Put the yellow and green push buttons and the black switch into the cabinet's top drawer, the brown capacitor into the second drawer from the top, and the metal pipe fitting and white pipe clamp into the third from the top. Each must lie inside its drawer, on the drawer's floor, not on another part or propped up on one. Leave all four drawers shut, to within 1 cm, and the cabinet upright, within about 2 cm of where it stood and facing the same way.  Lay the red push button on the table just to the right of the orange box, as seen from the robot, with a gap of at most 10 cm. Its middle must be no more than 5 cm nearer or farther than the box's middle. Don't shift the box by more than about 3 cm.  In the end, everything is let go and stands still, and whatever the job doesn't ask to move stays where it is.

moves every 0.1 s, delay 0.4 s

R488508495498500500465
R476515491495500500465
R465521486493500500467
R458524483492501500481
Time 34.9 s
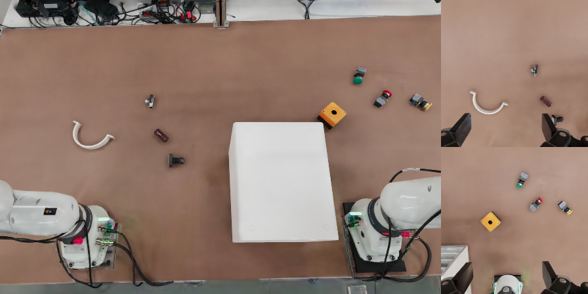C569 R645627398499600490600501503084e636591293 L382645409506600498600494500085e372594294

R456524481492501500500
R458523480492501500500
R459522478493502500500
R458522478493502501500
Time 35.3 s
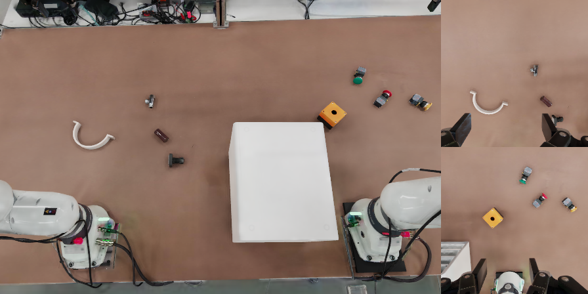C569 R640631396500599486600501504052e635591293 L382645409506600498600494500085e372594294

R458522477493502501500
R458521477493502501500
R458521477492502501500
R459521477492502501500
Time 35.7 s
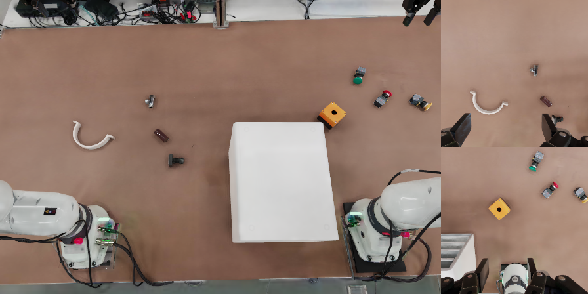C569 R629638393502598478600499505049e634591293 L382645409506600498600494500085e372594294

R459521478492502501500
R458522479492502501500
R458522481492502501500
R458523482492502501500
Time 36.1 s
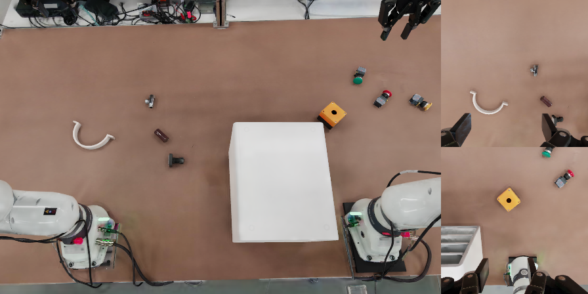C569 R617645387502596471600499505049e632591293 L382645409506600498600494500085e372594294

R458524483492503501500
R458524484492503501500
R457524485492503501500
R457524486492502501500
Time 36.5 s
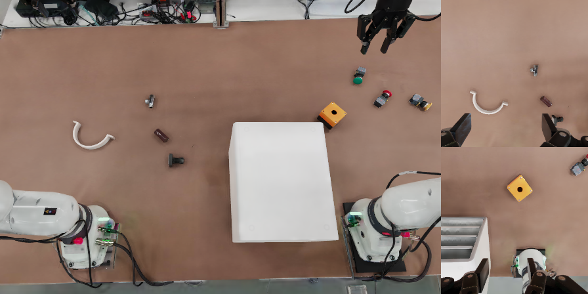C569 R604653380503593463600499506049e630592294 L382645409506600498600494500085e372594294

R457523486492502501500
R457523486492502501500
R456524486493502500500
R457523486493503500500
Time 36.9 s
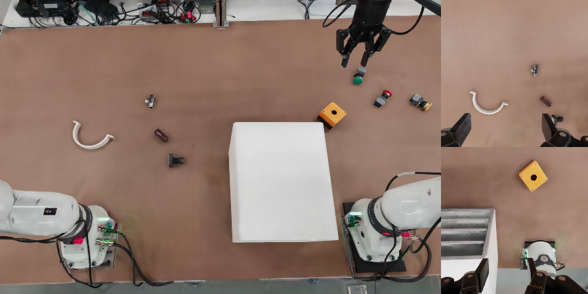C569 R593660375503589455600500506049e629592296 L382645409506600498600494500085e372594294

R456523486493503500500
R456523486492503501500
R457523486492502501500
R456523486492502501500
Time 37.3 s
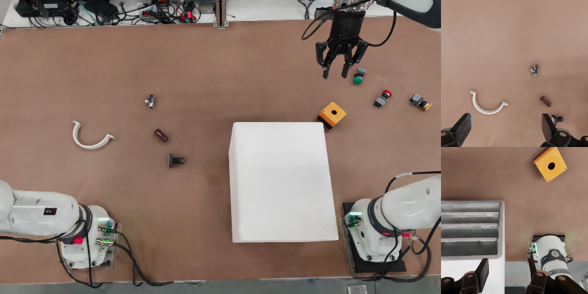C569 R581668370504585448600499506049e626594301 L382645409506600498600494500085e372594294

R456523486492502500500
R455522487492503500500
R454521488492503500500
R454520489492503501500
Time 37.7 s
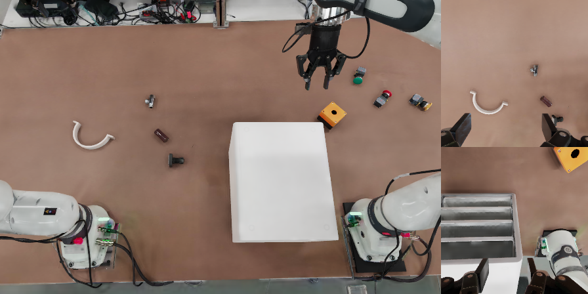C569 R570675365504581441600500506049e623596306 L382645409506600498600494500085e372594294

R456518490492502501500
R466512494494502500500
R470509496495502500500
R472507497496503501500
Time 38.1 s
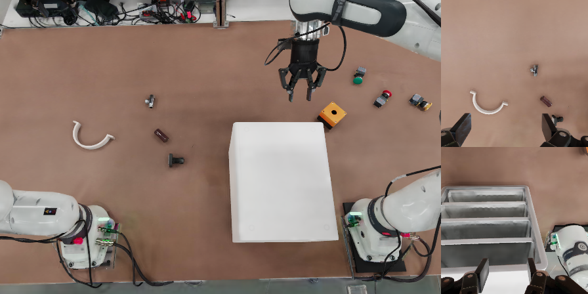C569 R558683360504576435600499506049e619599312 L382645409506600498600494500085e372594294

R474505497496503501500
R476504497496503501500
R478503497497503500500
R480502498497503500500
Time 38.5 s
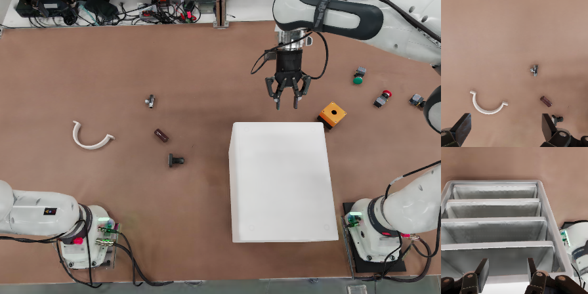C569 R550689356505572430600499507049e616602317 L382645409506600498600494500085e372594294

R481502499498502500500
R482501499498502500500
R482501499498503500500
R483501499498503501500
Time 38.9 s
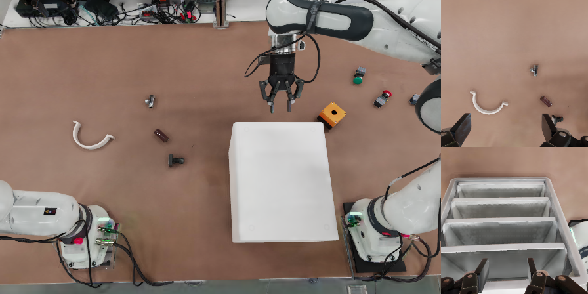C569 R546691355505569428600500506049e614605320 L382645409506600498600494500085e372594294

R485500499498503501500
R488498500
R489497501
R490496501
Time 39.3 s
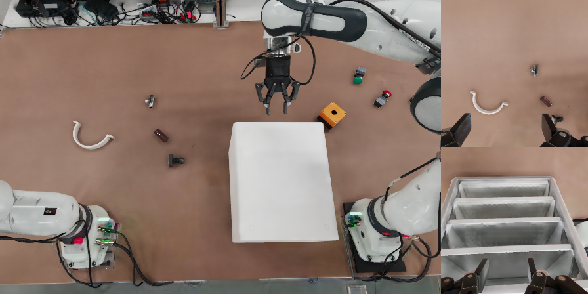C569 R543693354505568427600499506049e613606322 L382645409506600498600494500085e372594294

R490496501
R491496500
R491496500
R491496500
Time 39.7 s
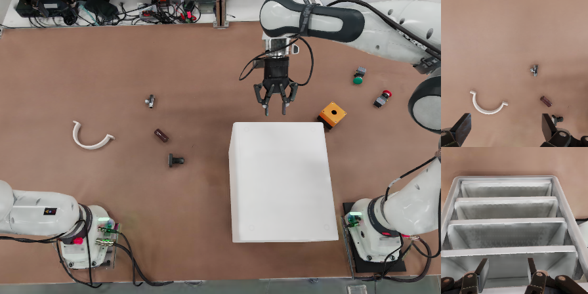C569 R542693353505568426600500506049e612607322 L382645409506600498600494500085e372594294

R491496500
R491496500
R492497501
R494499501
R497500501
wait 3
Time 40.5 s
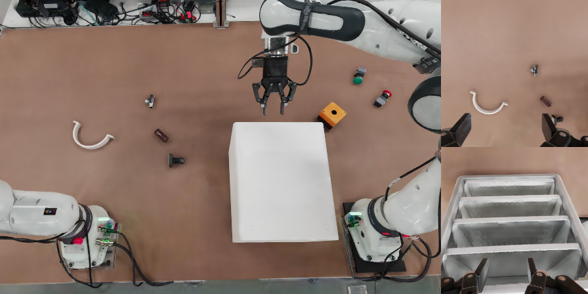C569 R540692354503567426600500504049e612607323 L382645409506600498600494500085e372594294

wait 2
R500501492497500500500
R501503485494500500500
R502505478491500499500
R505507474489500499500
R506508472488499499500
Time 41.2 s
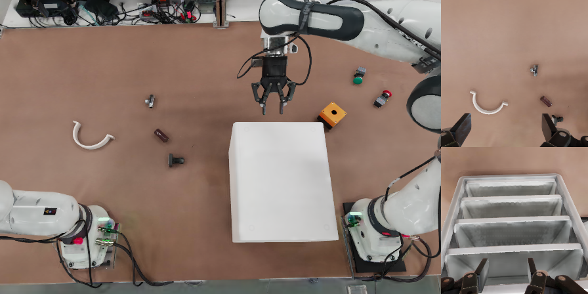C569 R540692354503567426600500504049e612607323 L382645409506600498600494500085e372594294

R507507472488499499500
R507506472489499499500
R507505473490500500500
R507505474493500500500
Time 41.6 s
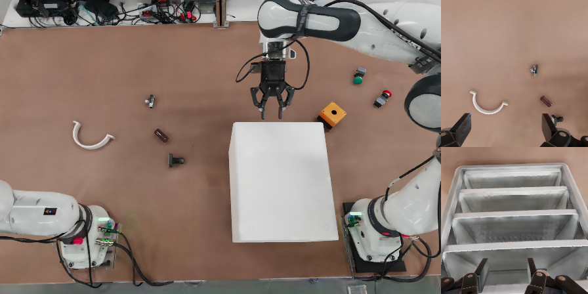C569 R539694349502561421600501503049e611608324 L382645409506600498600494500085e372594294

R508505475496500500500
R508505477
R507506479
R507504484
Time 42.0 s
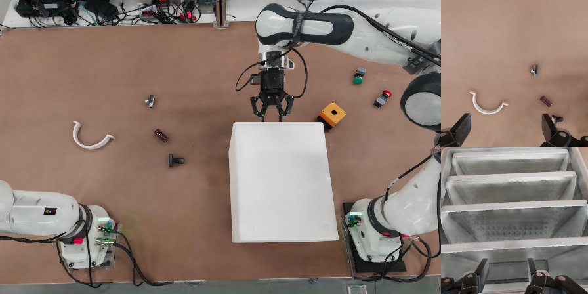C569 R539696342503552415600500503049e611609326 L382645409506600498600494500085e372594294

R508505486
R508505488
R508504489
R508505490502499502500
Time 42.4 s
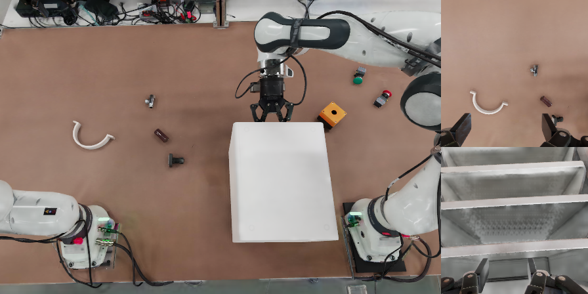C569 R539698337504549413600499503049e610609326 L382645409506600498600494500085e372594294

R508505491502499502500
R508506493502499502500
R508507493502499502500
R507506494503499502500
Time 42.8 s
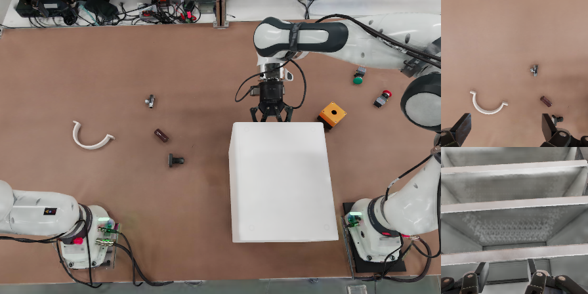C569 R539700336503548412600498503049e610609325 L382645409506600498600494500085e372594294

R507506495503499502500
R507505495503499502500
R508505495503499502500
R508505495503499502500
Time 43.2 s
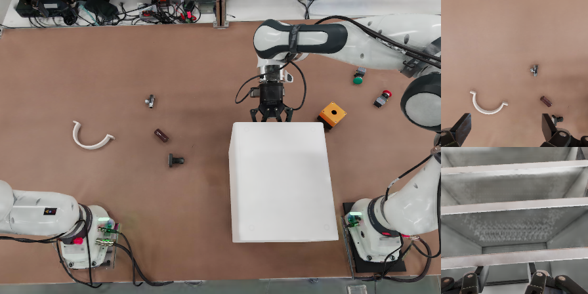C569 R539701335503548412600498503049e610609325 L382645409506600498600494500085e372594294

R508505495503499502500
R508505495503499502500
R508505495503499502500
R507505496
R507504497
R506503498
R506503498
R506503498
R506503498
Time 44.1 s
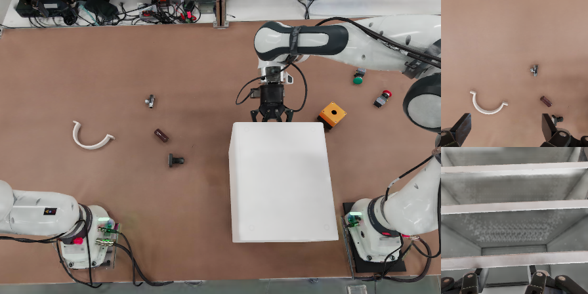C569 R540702334503549413600500503049e611608324 L382645409506600498600494500085e372594294

R507503505506500499513 L506510492500505500465
R508503512510499499513 L513519484501509500465
R508504519518499499512 L519528477502513499466
R505503526524499500500 L522531470503516499481
R504503529529499499500 L522531464503517499495
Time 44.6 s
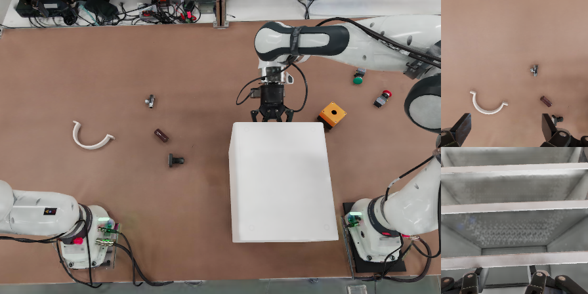C569 R540702334503550413600501503049e611608323 L382645409506600497600494500084e372594294

R504503529531499499500 L521530462503517499500
R504503528531499499500 L521529462503516499500
R504503527530500498500 L521529463504516498500
R505502532529500498500 L521530464504517498500
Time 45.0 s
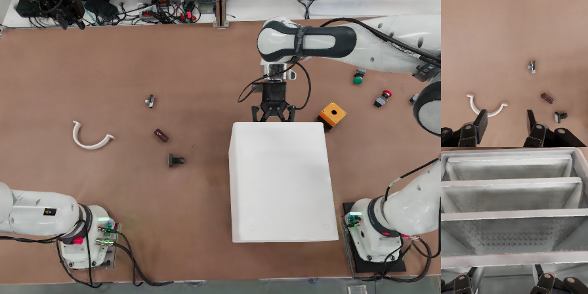C569 R540703338502562422600501503062e613604318 L388653405506600496599494489050e373593291

R505502537527501498500 L521530464504517498500
R504501544525501497500 L522530464503517497500
R504501549524501497500 L522529464503516497500
R503501552523502497500 L523529465503516497500
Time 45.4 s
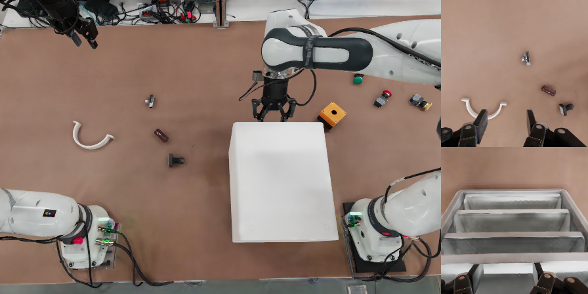C569 R540704346501583444600502504062e616598308 L394663397505600497596494474050e373591282

R502501553523502498500 L523528465504516497500
R502500543518502498500 L523528466504516496500
R502500533513502498500 L523528466504517496500
R502498523509502498500 L522528466503517496500
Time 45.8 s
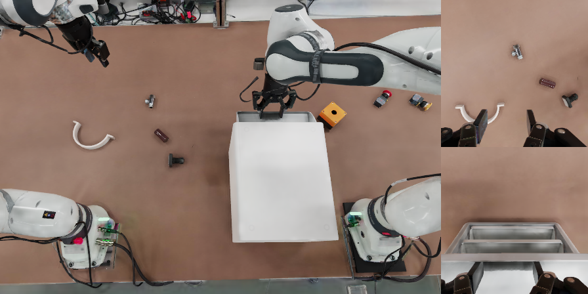C569 R540704359500595468600502505062e618595301 L400673389504600497591495459050e373591275

R502495518507502497500 L522528466503516497500
R502484513507502497500 L522527466503516497500
R501472509507502497500 L523527466504516497500
R512465513508503498500 L522525468504516496500
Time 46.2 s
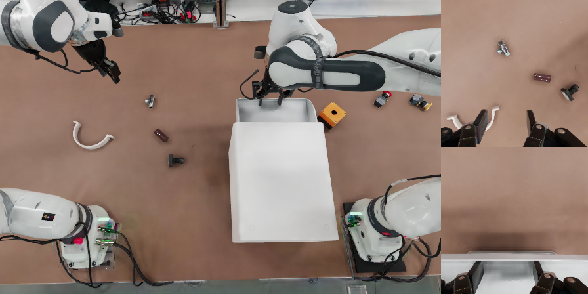C569 R540704370499599484600502506062e618595300 L406682382505600498584495447050e373590271

R523461517507505498500 L520524469503515496500
R526466516506505498500 L515517475503512497500
R534482517503505497500 L514514477503511497500
R539497518501505497500 L514513478503511497500
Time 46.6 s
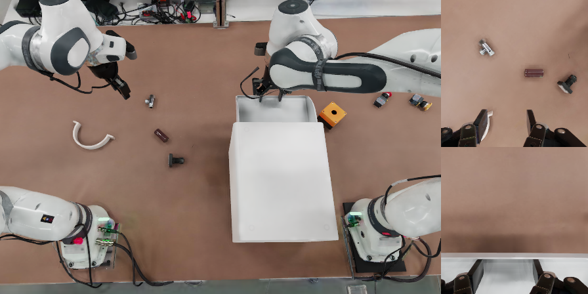C569 R540702374499600491600501506062e619594299 L414693373505600498574495433050e373591267

R543507520500505497500 L515514478503511496500
R545511523500504498500 L516515477503511496500
R544511525501504498500 L516516476502511497500
R542510525501504498500 L515516476502511497500
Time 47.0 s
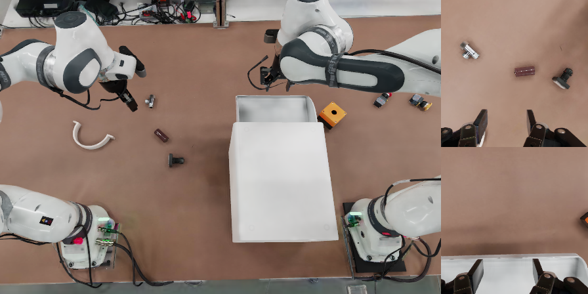C569 R546694379498600497600502501062e622593294 L419700366505600499565496424050e373591265

R541509524501504498500 L516516477502511497500
R540509524501504499500 L516516478503512496500
R540509524501504499500 L516516478503512496500
R540510525501504498500 L516517478502511497500
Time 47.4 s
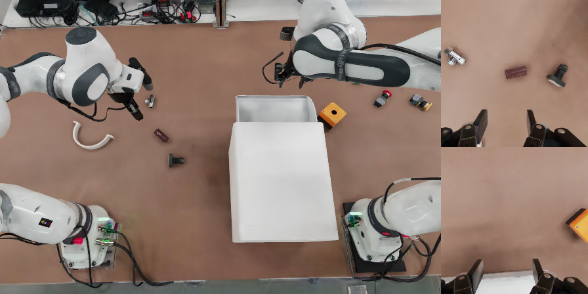C569 R559699385499600497600501496062e624592294 L423706361506600499557496418050e372591264

R540511526500504498500 L516518478502511497500
R539511526500504498500 L516518479502511497500
R539513528500504498500 L517519479502512497500
R539515530500503498500 L517521480501512497500
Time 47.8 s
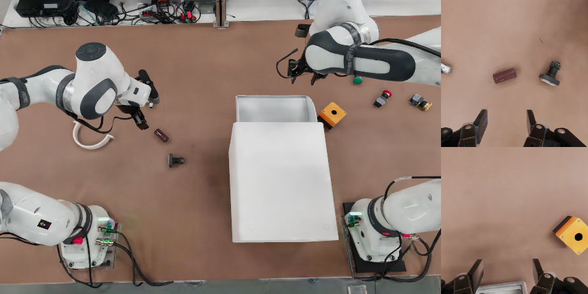C569 R572703391499600498600501491062e626592295 L428712356507600500548497412050e372591264

R538516530500503498500 L517522480501511497500
R539517530499504499500 L518523481500511497500
R539517531499504499500 L518523481500511498500
R539517531499504498500 L518522481500511498500
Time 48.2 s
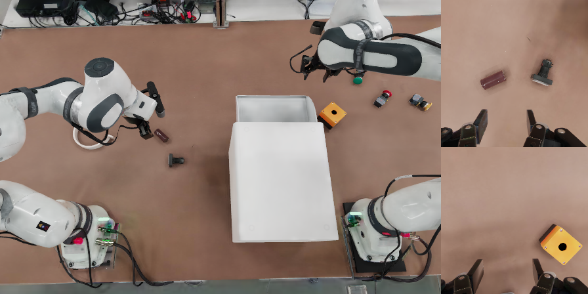C569 R584706397499600499599501486062e627592297 L432718350507600501539498408050e373591264

R538516532499504498500 L519523480501512498500
R538515533499504498500 L519523480501512497500
R537515534499503499500 L518523480501511497500
R539515535499503499500 L517523480500511497500
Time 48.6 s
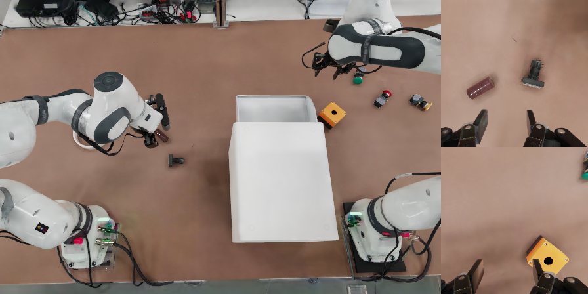C569 R596711404499600499598501482062e628593301 L436724345508600501529499404050e374591266

R540516536499504498500 L516523480500511498500
R539516535499504498500 L516522481500511498500
R539517536499504498500 L512516486500508498500
R539517536499504499500 L508510491500505498500
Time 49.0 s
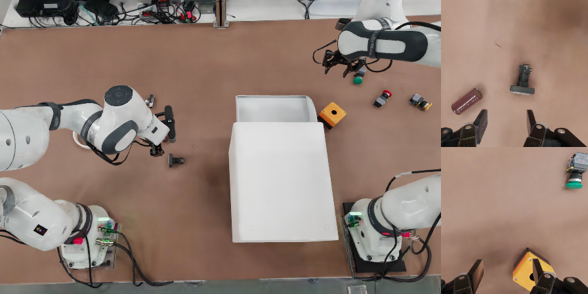C569 R608715410499600500597501477062e630595306 L441731339508600501518500402050e377591270

R540517536499504499500 L505504496500503498500
R541517536499504499500 L503501498
R540518536499504499500 L503499498
R539518535499504499500 L503499498
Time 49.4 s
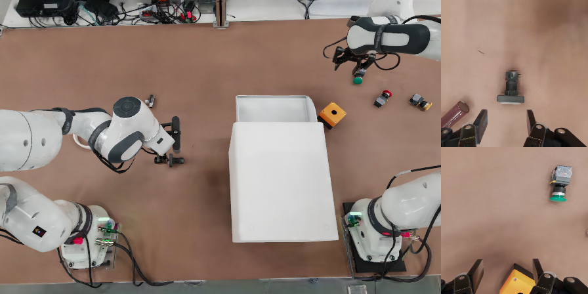C569 R620719417499600500596501472062e632597312 L445736335509600501510500400050e380591274

R539519535499504499500 L503499498
R539519535498504500500 L503499498
R536518534498504500500 L503499498
R526514529498503500500 L502500498
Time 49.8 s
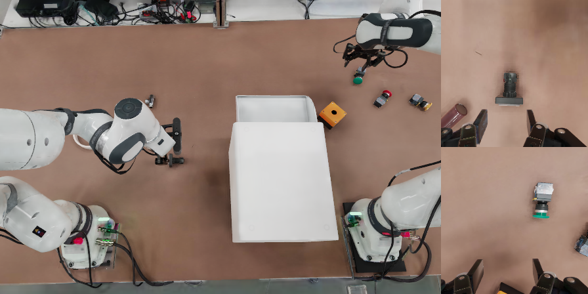C569 R633724424500600501595500468062e634600319 L445737334509600501509500400050e380591275

R521513526
R517511523498502501500
R515510521
R515509519498502502500
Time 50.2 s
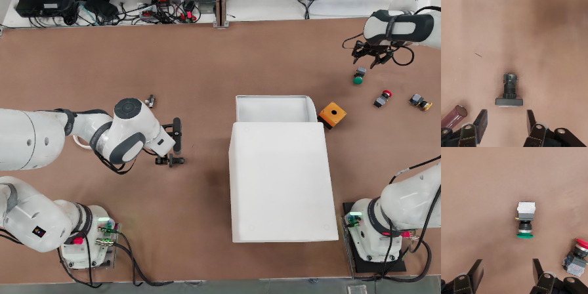C569 R645728431501600501593499464062e636604325 L445737334510600500508500400050e381591275

R512508517498502502500
R510508515498502502500
R508507514498501502500
R506507514498501502500
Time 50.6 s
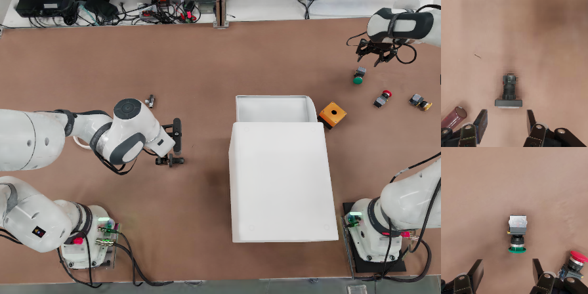C569 R650730435502600502593499462062e638608330 L446737334510599501508500400050e381591275

R506507514498501502500
R506507513498501502500
R504507512497501502500
R502506511497501502500
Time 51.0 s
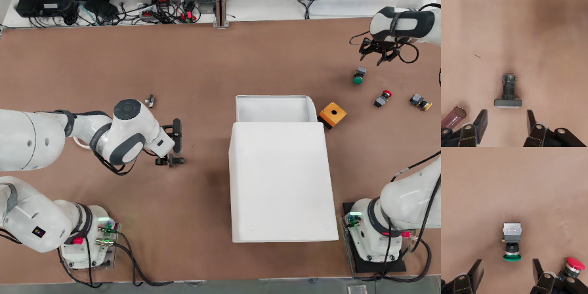C569 R654732437502600502592499461062e639609331 L446737334511599501508500400050e381591275

R500505510497501502500
R499505509498501502500
R499504508498501502500
R499504507498501502500
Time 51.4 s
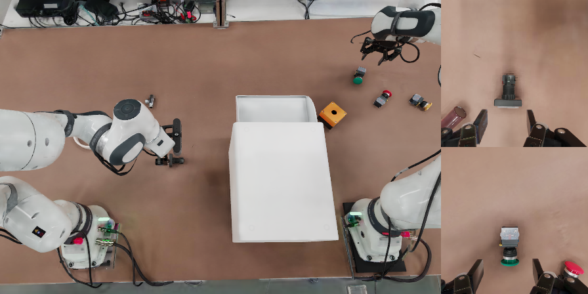C569 R656732438502600502592499461062e639610333 L446737334511599501508500400050e381591275

R499504507498501502500
R499504507498501502500
R499504507497501502500
R499504507497501502500
R500504507
R500503507
R500502506
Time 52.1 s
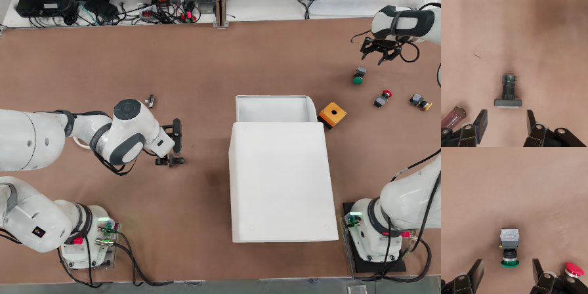C569 R656733439502600502592499460062e640611333 L446737334511599501508500400050e381591275

R500502506
R500501505
R500501504
R500501503
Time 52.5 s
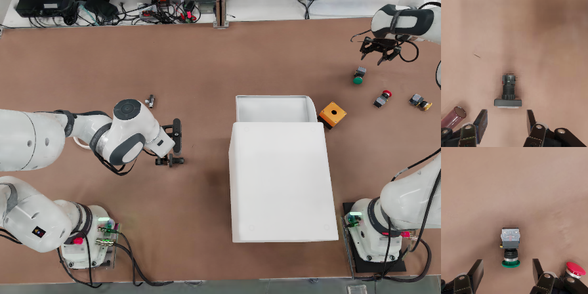C569 R656733439501600501592500460062e640612334 L446737334511599501508500400050e381591275

R499501503
R499501503
R499501503
R499501503
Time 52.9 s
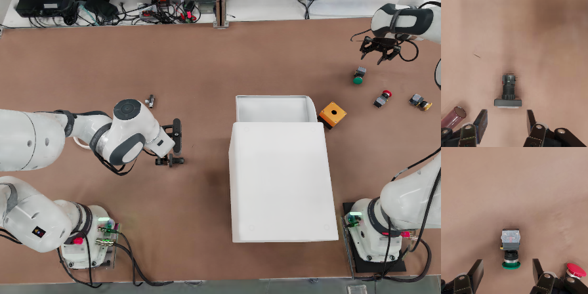C569 R656733440501600500592499460062e640612335 L446737334511599501508500400050e381591275

R499501503
R500501503
R500501503
hold
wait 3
